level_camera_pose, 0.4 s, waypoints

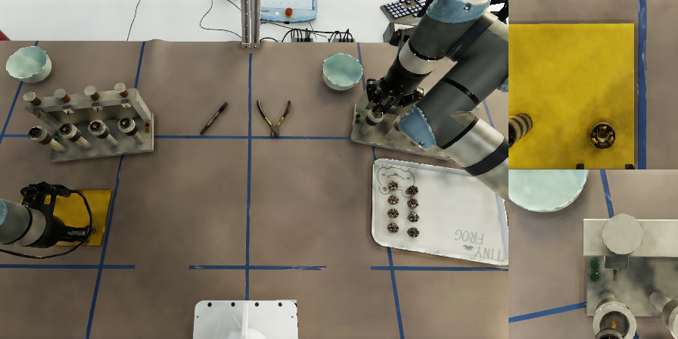R 336 630 415, 0 100 0, 98 0 -21, 25. L -461 747 91, 0 100 0, 100 0 -1, 39. Camera 802, 0 93 35, 100 0 0
R584657354500600500598500479025 L385687273500600500600500499039

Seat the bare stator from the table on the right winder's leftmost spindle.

R586661354500600500598500478000
